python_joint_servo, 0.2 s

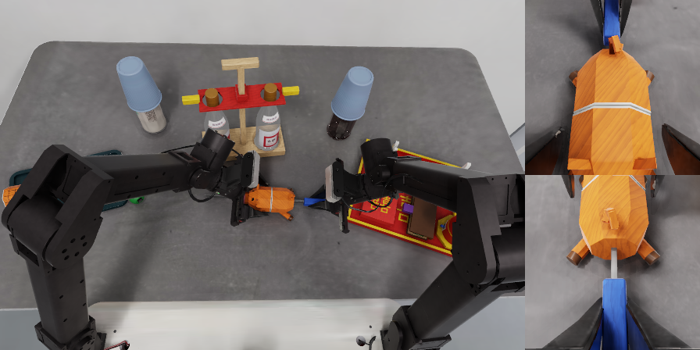R joints 5 102 50 -26 -44 -77, 299 -157 27, 5 70 -71, 100 -6 0, 16. L joints -34 117 66 -9 38 50, 305 -37 30, -5 -74 -67, -100 6 1, 75. Camera -2 -12 747, 46 -3 -89, -1 -100 3
right.servo_j([0.084, 1.780, 0.878, -0.462, -0.774, -1.351])
right.gripper.move(0.016)
left.servo_j([-0.594, 2.035, 1.158, -0.164, 0.666, 0.865])
left.gripper.move(0.075)

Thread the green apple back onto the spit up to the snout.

right.gripper.move(0.000)
left.servo_j([-0.508, 1.906, 1.114, -0.305, 0.697, 0.964])
left.gripper.move(0.070)
